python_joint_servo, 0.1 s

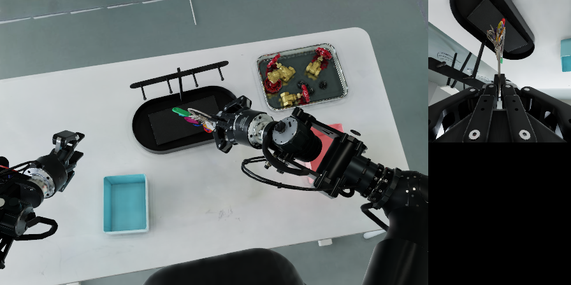R joints 48 -29 36 91 52 -44 -4, 459 -93 214, 53 48 -70, -78 60 -18, 5. L joints -42 47 -29 -92 18 6 25, 466 221 190, 64 -36 -68, 59 -33 74, 47. Camera 83 -16 1194, 31 -6 -95, -20 -98 0
right.servo_j([0.839, -0.504, 0.626, 1.588, 0.899, -0.775, -0.068])
right.gripper.move(0.005)
left.servo_j([-0.733, 0.824, -0.505, -1.605, 0.311, 0.102, 0.443])
left.gripper.move(0.047)

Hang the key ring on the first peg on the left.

right.servo_j([0.957, -0.400, 0.548, 1.462, 0.964, -0.775, -0.053])
right.gripper.move(0.000)
left.gripper.move(0.048)
